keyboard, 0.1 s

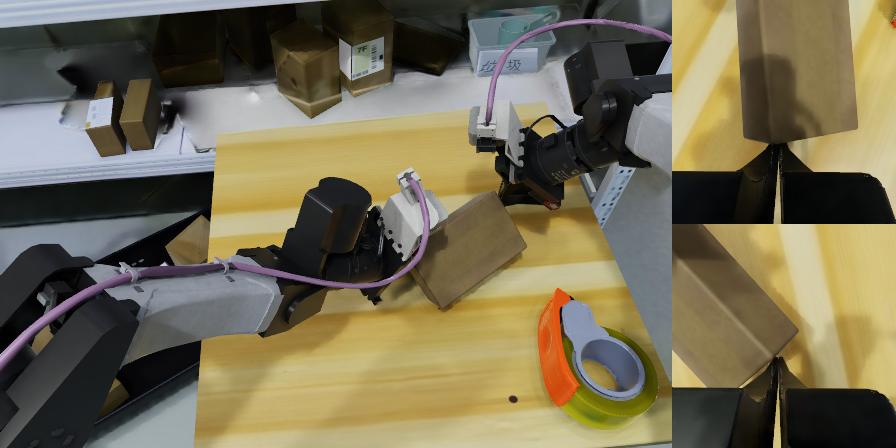R 192 599 471, -64 73 23, 20 -13 97, 0. L 56 632 391, 73 51 46, 47 12 -87, 0. Camera 794, -5 81 59, 100 6 0

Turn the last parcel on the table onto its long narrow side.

R> a1 s4 i3 q3 l1 L> a1 s4 i3 e2 j2
